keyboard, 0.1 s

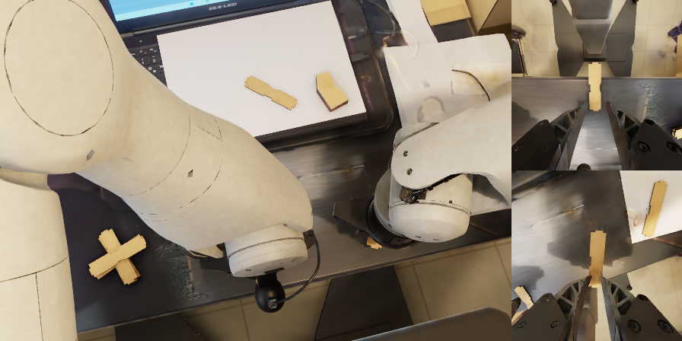R 174 767 161, 0 100 1, 98 0 -18, 20. L 3 786 122, 0 100 0, -98 0 -22, 35. Camera 817, 0 95 32, 100 0 0

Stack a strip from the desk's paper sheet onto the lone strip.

R> x6 L> r2
